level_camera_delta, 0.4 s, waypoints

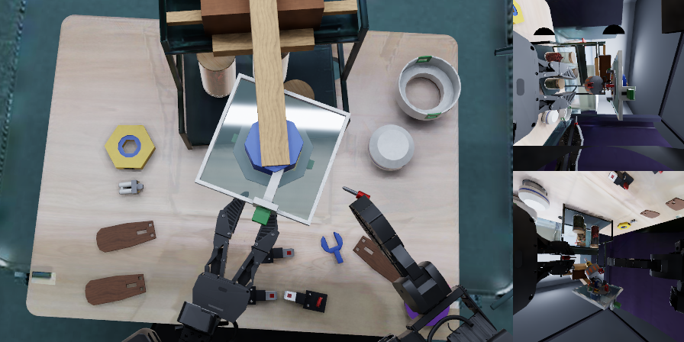R 160 963 139, -58 -1 82, -2 -100 -3, 11. L 0 951 142, 36 0 93, 93 0 -36, 34. Camera 1206, 0 98 20, 100 0 0

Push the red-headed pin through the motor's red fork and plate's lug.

R458443486548496480489 L500500500500500500499
